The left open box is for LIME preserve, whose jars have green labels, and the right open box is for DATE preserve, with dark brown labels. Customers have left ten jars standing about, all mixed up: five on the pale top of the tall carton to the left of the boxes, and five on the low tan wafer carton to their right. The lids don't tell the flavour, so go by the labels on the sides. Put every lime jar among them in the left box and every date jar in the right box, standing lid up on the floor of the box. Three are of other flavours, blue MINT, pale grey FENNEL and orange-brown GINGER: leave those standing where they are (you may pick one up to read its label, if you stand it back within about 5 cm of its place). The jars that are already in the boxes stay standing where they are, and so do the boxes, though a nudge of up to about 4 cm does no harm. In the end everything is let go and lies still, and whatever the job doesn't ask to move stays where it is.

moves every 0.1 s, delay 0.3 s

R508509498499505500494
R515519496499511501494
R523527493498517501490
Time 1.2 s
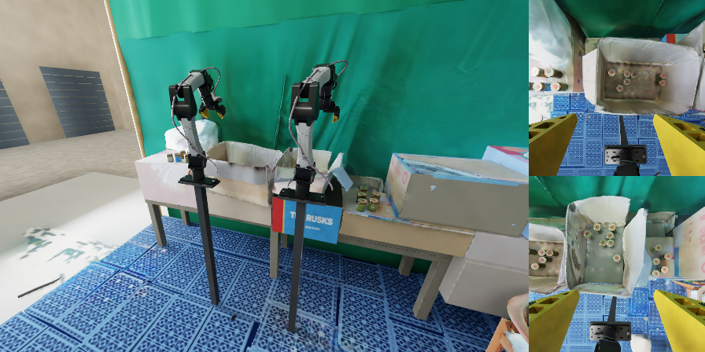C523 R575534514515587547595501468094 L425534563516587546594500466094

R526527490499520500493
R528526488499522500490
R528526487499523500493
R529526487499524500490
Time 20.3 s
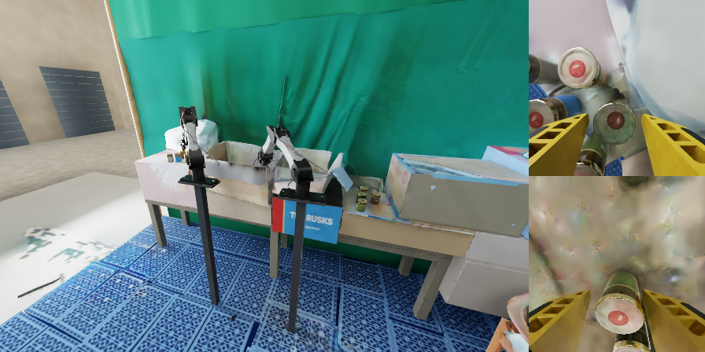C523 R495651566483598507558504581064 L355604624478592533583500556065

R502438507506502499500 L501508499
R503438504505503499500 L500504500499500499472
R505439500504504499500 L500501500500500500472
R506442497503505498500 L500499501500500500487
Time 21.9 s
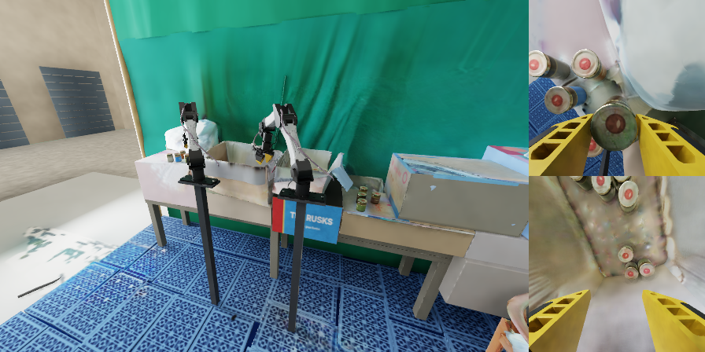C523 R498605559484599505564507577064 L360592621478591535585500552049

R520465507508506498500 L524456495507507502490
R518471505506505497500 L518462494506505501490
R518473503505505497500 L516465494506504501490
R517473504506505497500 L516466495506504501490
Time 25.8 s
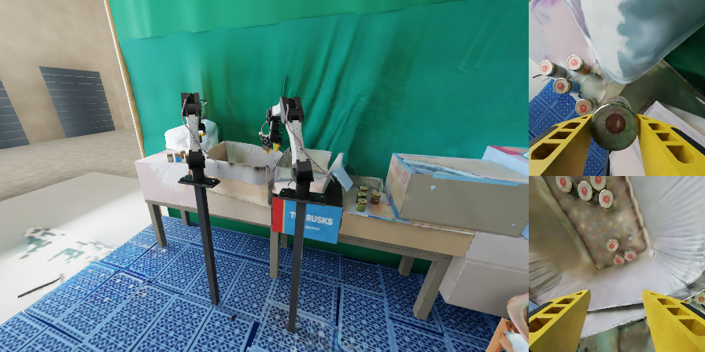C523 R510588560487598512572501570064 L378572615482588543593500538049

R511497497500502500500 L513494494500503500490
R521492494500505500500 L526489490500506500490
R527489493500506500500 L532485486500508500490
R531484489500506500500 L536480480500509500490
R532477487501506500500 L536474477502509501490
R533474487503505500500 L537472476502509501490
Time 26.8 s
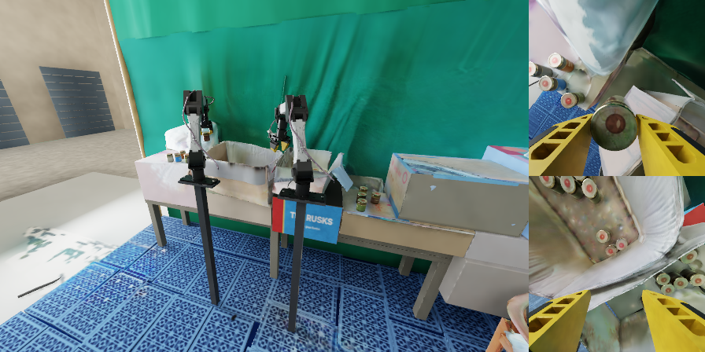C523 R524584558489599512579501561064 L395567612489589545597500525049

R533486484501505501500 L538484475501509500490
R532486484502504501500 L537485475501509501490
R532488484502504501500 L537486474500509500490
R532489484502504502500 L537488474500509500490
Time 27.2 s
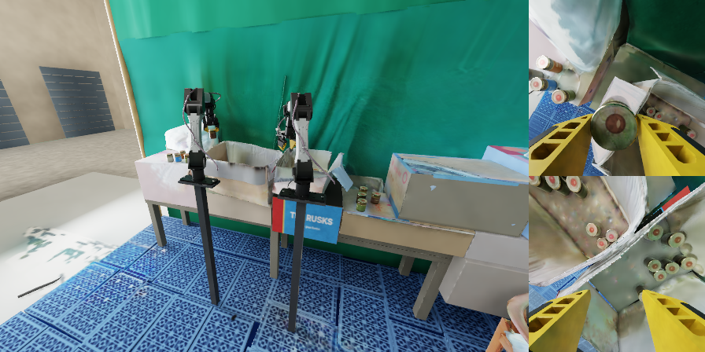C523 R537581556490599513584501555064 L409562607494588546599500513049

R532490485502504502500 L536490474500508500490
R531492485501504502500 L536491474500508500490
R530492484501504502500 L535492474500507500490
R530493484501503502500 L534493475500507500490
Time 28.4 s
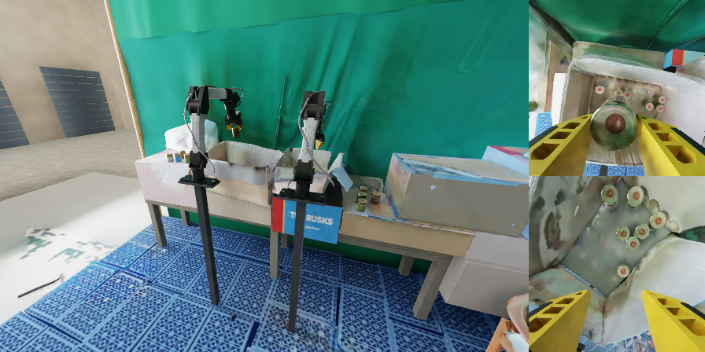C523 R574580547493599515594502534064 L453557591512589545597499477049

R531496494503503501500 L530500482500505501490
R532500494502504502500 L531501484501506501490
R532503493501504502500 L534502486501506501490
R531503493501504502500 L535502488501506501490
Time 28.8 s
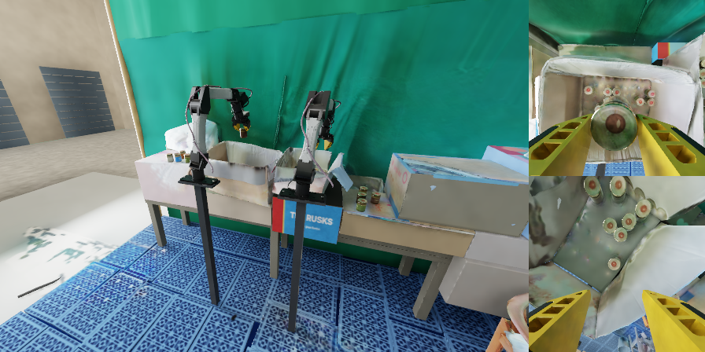C523 R585578543494598516596502528064 L466557585517589543594499466049

R531502494501504502500 L536502489501506501490
R532502494501504502500 L535502489501506501490
R532503495502504501500 L534502488501505501490
R532504494501504501500 L534502488501506501490
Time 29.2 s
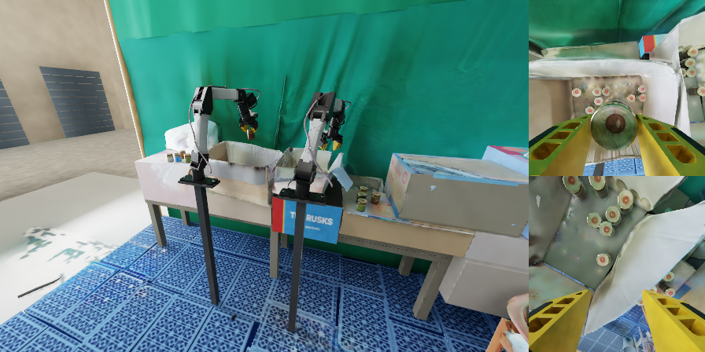C523 R597579540494598517598502521064 L479558579521589540590499456049

R532505494501504502500 L535503488501506501490
R532505494502504502500 L534503488501506501490
R532507494502505502500 L534505487501506501490
R531508494502505501500 L534505487501506501490
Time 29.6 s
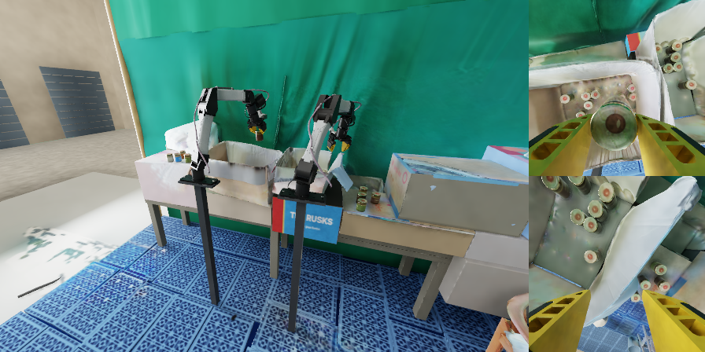C523 R609580538495598518599502514064 L493560574525589538585498447049

R531509495501505501500 L535505488501506501490
R530513496501505502500 L535506488501507501490
R530516496501506501500 L534508487501507501490
R529518496501506502500 L533509486501508501490
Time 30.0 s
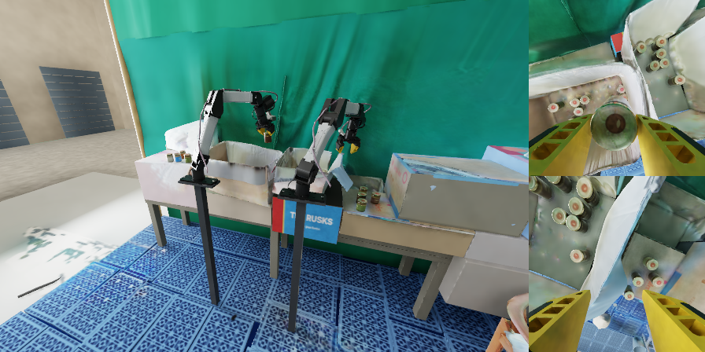C523 R621582535496598518600503506064 L507562569529589535579498439049

R527520496501507501500 L534511486501508501490
R526522497502507501500 L534512485500509502490
R525524498502508501500 L533513485500510502490
R524527500502508501500 L533517484500511502490
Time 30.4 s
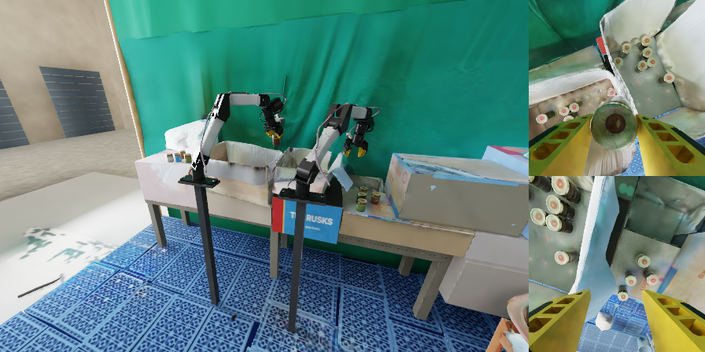C523 R632588534497598518600503499064 L520565564532589532573498432049

R522529500501509501500 L532519483500511501490
R519531500501509501500 L530521482500511501490
R518532501501509500500 L528524482499511502490
R517533500501509500500 L528525483500511501490
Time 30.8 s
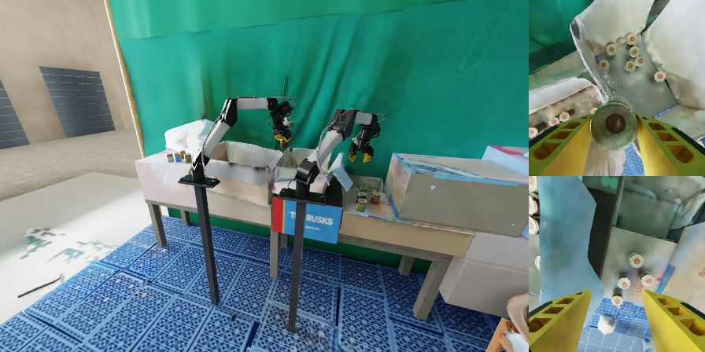C523 R640596533499598519600503492064 L532570559535589529565499424049

R514534498500509501500 L527527483500511501490
R512538496499509502500 L524530483500511501490
R511541496498510502500 L523531483500511501490
R511541496497510502500 L520532483499511501490
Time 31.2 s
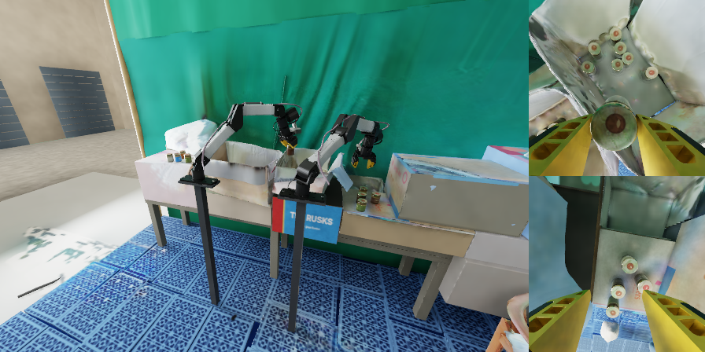C523 R647605534502598521599501485064 L542579553535590524556500417049

R511539496497509501500 L518534484499511502490
R512535497498508500500 L517535484500511502490
R513530498499508499500 L517536484500511501490
R511522498499506499500 L515537484500510501490
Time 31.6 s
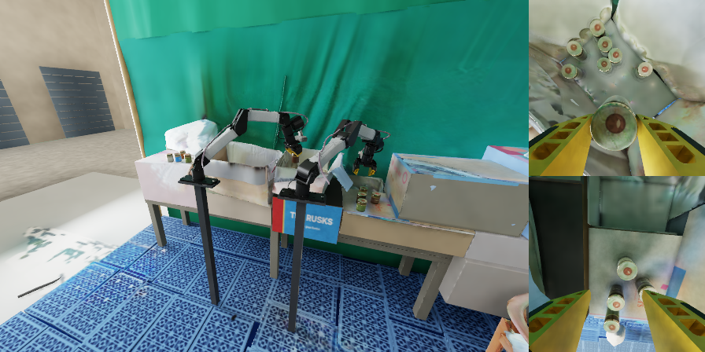C523 R650618534502598520597503477064 L549590547536591519547500412049

R508517497499505499500 L511540485499509502490
R506514498499503499500 L508544485499509504490
R505509498 L503550488499507504490
R503507497 L502551490499506504490
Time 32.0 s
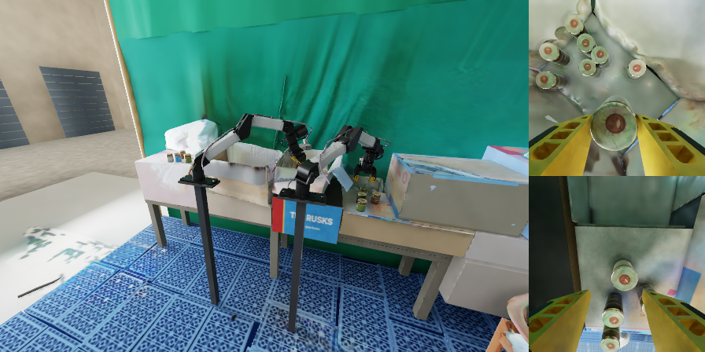C523 R653627534503598519596503472064 L556601542539591516538500408049

R503505497 L498548492499505504490
R503504497 L494538494499503504490
R502504497 L492537495499502504490
R502504497 L492535496499502504490
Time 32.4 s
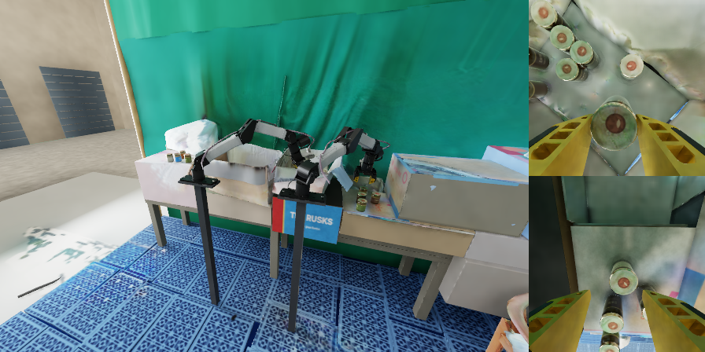C523 R653629534503598519596502471064 L559613539540591514532500405049

R501504496 L492534496499502504490
R500504497 L490534495498501505490
R499504497 L490532495498501505490
R498504498 L491527495498501504490
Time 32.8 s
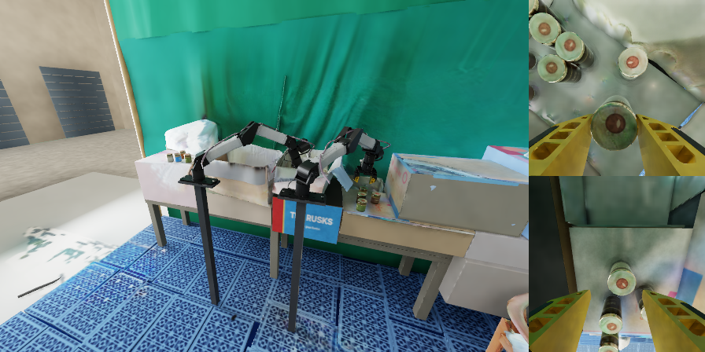C523 R654629534505598519595501470064 L560621539540591513531500405049

R498504499 L491523496499501504490
R497504499 L491521496499501504490
R498503499 L491522496499501504490
R498501499 L491523496499501504490
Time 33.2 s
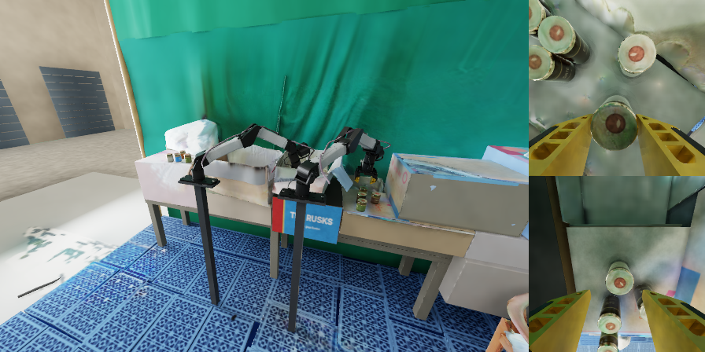C523 R655629533505598519595501469064 L560627539539591513530500405049

L491524496499501504490
L490521496499501504490
L490518496499501504490
L490516496499501504490
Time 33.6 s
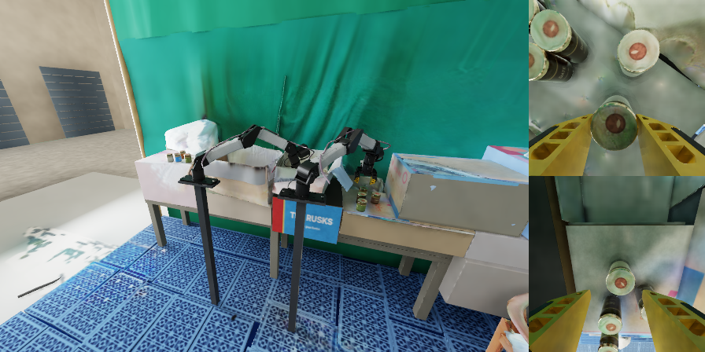C523 R654630533504598518595501469064 L560629539539591513530500405049

R501498501 L491514496499501503490
L491514496499501504490
R501498501 L490514496499501504490
R501498501 L493509497499501503490
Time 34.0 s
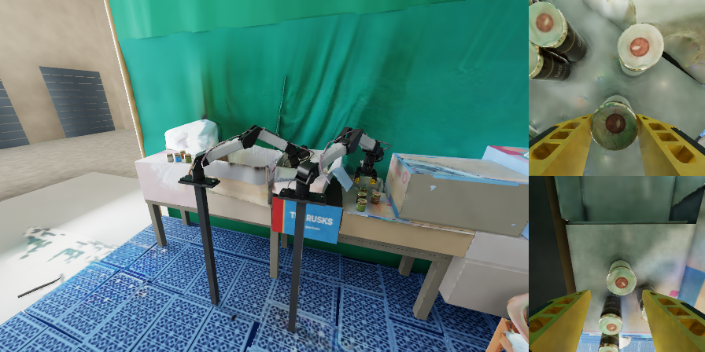C523 R654631533504598518595502469064 L560631539539591513530500405049

L494507497
R501498501 L495505498
R501498501 L495505498
R501498501 L495505498
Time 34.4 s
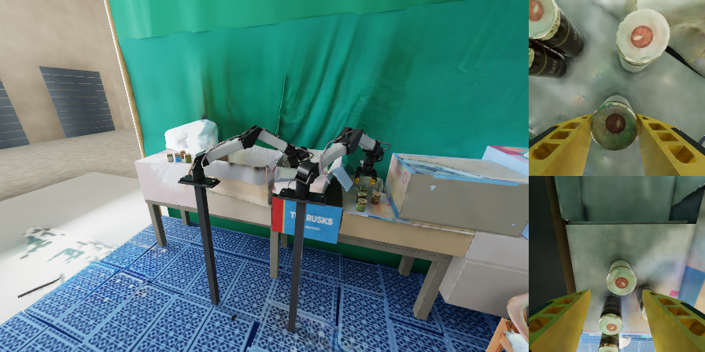C523 R654631533504598518595502469064 L559633538538592512530501404049

R501498501 L496505498
R501498501 L496505498
R501498501 L496505498
R501498501 L496505498
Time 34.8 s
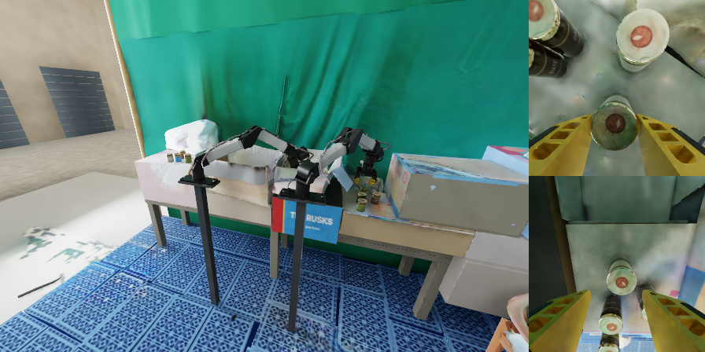C523 R654631533504598518595502469064 L559633538538592512529501404049

R501498501 L496504499
R501498501 L497504499
R501498501 L498504499
L498504499
R501498501 L498503499
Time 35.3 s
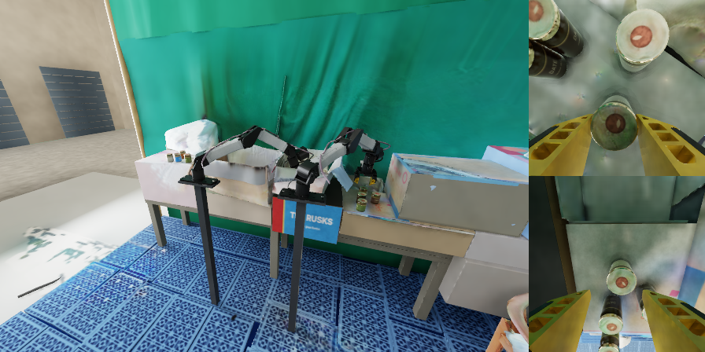C523 R654631533504598518595502469064 L559633538538592512529501404049

L498503499
L498503499
L498503499
L498503499
L498503499
L498503499
L499503499
R504506500506496498500 L498503499499500501516
R507512499512492496500 L499503499499500501516
R499511494509492500500 L501501500500500500511
R494499493505494503500 L512487505503499495500
R498496502505496500500 L515477507503499493500
R498504506504497499500 L514475506503499494500
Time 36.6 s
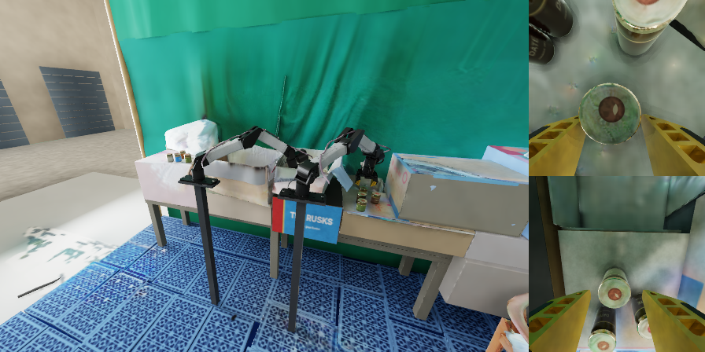C523 R657636533508597524596499472064 L554638536532594509529499404063

R495512504503497501500 L514471507503499494500
R492518501501497502500 L514468507503499494500
R491519500501498503500 L514464507503499493500
R489520498500498504500 L516459508504499492500
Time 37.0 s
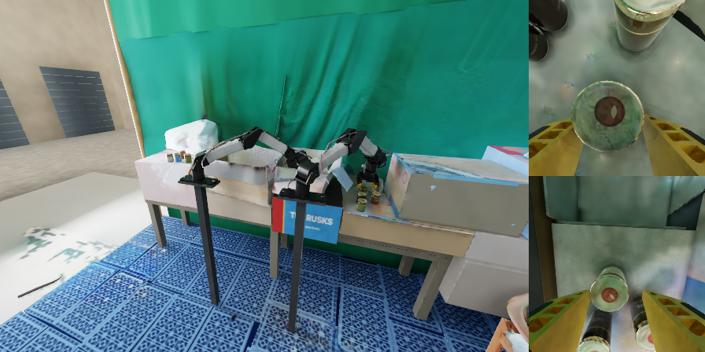C523 R658638532508596528597499474064 L554639536531595508529499404063

R487520497499498505500 L517454508504499492500
R487520497498498505500 L517449508504499492500
R487519496498499504500 L518442509504499491500
R488518496498499504500 L522435510505499489500
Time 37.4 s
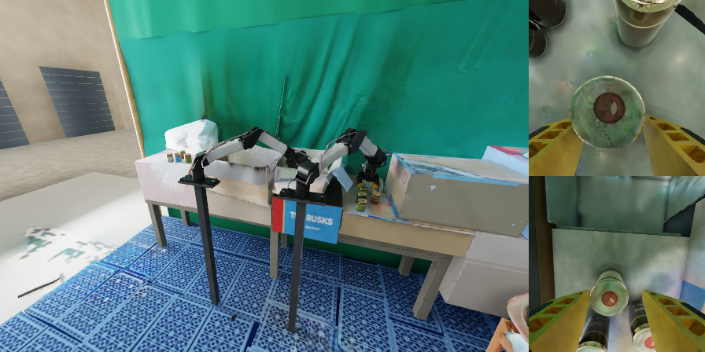C523 R659637534509595530597498475064 L553639536530595508529499404063

R490515496498499503500 L525435511505498488500
R493510497 L525431513505498487500
R496504498 L524429513505498488500
R499501500500500500472 L523434513505498488500
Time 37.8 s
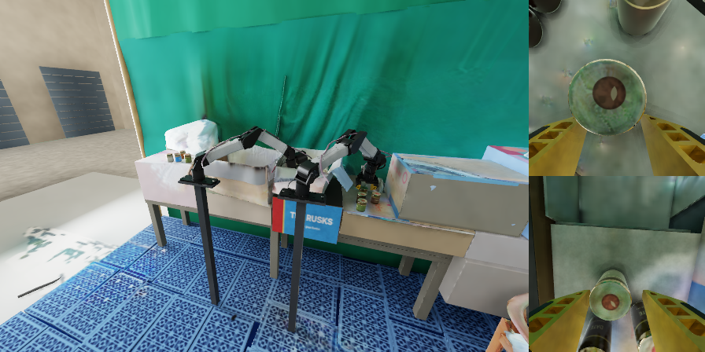C523 R657641533507595529597500475064 L551638535526596507529499404063

R500499501500500500472 L523431515506497487500
R500499500500500500487 L520428516506497488500
R501499500500500500490 L520433516506497488500
R501499500500500500490 L521430517506496487500
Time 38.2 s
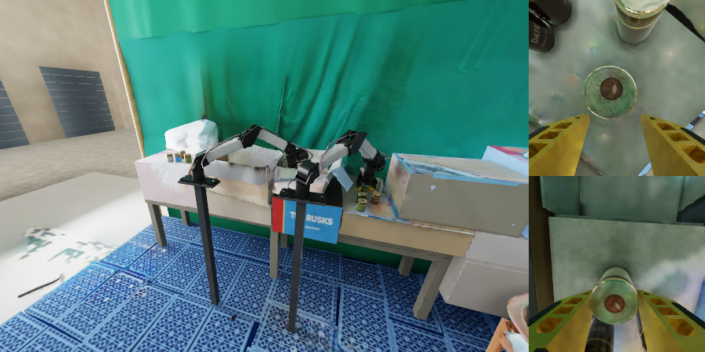C523 R656643532506596528597502476049 L551633535526596507529499404063

R501499500500500500490 L518429518506495488500
R501489501502500499490 L515426518506494488500
R501489501 L517431518506495487500
R500481501504500499490 L515430520506494487500
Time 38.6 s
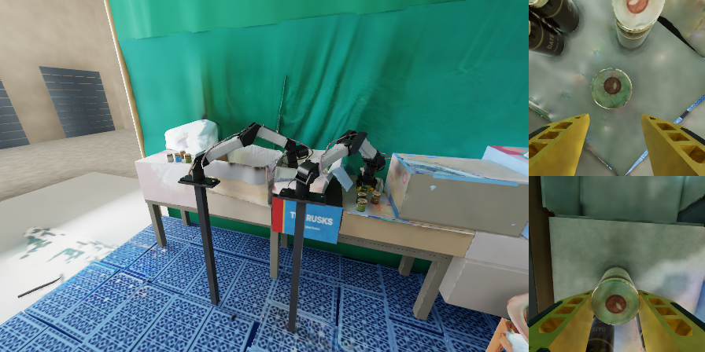C523 R656643532505596529597502476048 L550628535525597507529499404063

R499465502505500499490 L511432521506494489500
R498451503507499499490 L508432523506493490500
R502449505508500498490 L511435523507493489500
R507436508509499495490 L512434524507493488500
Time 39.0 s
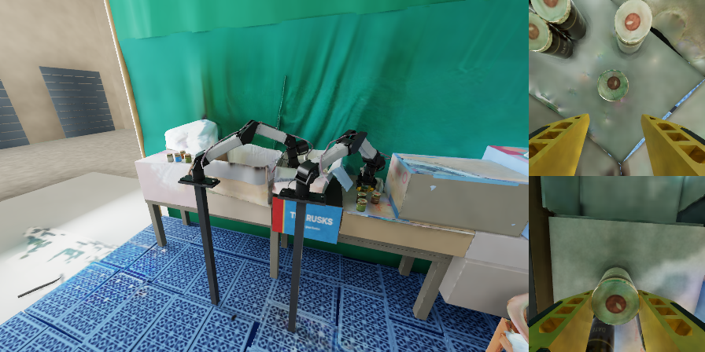C523 R655643532506596529597501476048 L550621535526596507530499405063

R508424510509499494490 L511434523507493488500
R506418509509498493490 L509434523507493488500
R508431510509498493490 L511437522507494488500
R503434509508497494490 L509438521507494489500
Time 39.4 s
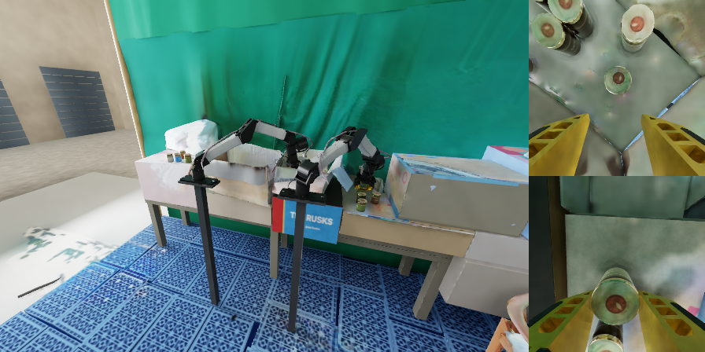C523 R652638530502596529597505477048 L549617536524597508533499405064

R496436507506497496490 L507439521507494489500
R492431507506496496490 L505437522507493489500
R491423509507495494490 L504435523507493489500
R490420510507495493490 L501437523506492490500
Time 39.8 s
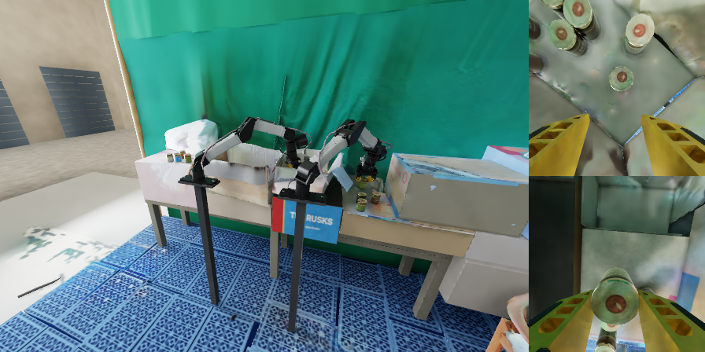C523 R651625531503595532597505478048 L548613537524597509534500406064

R487422511507494493490 L500440523506492491500
R482427513507493494490 L500442522506492491500
R479431513506493495490 L502440523507493489500
R479435511506494495490 L502438522507493488500
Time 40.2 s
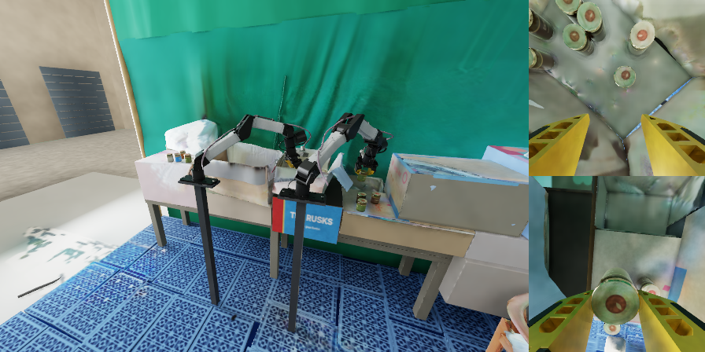C523 R648611530502595532598505481048 L546607539523597510537500407064

R486444511506495495490 L502441520507493489500
R487447511507495494490 L500448519507493491500
R488450510506496494490 L498457517506494493500
R488449511507496494490 L497460517505494494500
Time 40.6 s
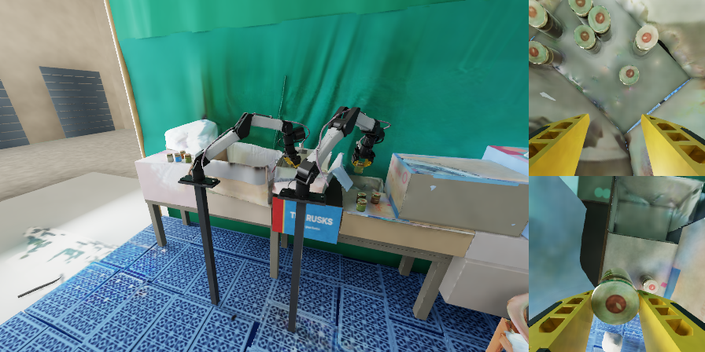C523 R641599531500595532599505486048 L544602541524596511540500408064

R488450510507496494490 L497458517505494493500
R490453509507497494490 L499457518506494492500
R491456508506497495490 L500456517506495491500
R491459507506497495490 L500457516506495492500
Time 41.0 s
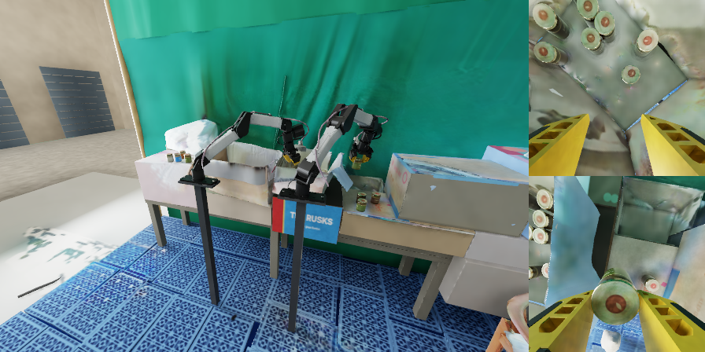C523 R638594532499595532599505489048 L543600542523597512542501409064

R493459508506497495490 L500458516506495492500
R494457509507497494490 L501459516506495492500
R494455510507497493490 L500459516506495492500
R497455510508498492490 L500459516506495492500
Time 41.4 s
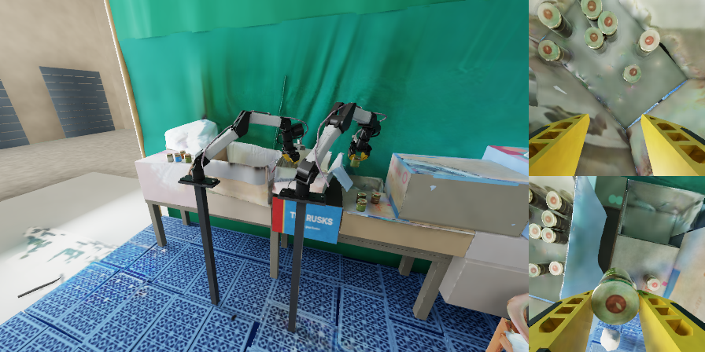C523 R635591532498595531599505491048 L542599542523596512543501410064

R498456509508498493490 L500460516506495492500
R500460508508499493490 L501461516506495492500
R500463508507499494490 L501462515506495492500
R500463508507499494490 L502466513505496493500
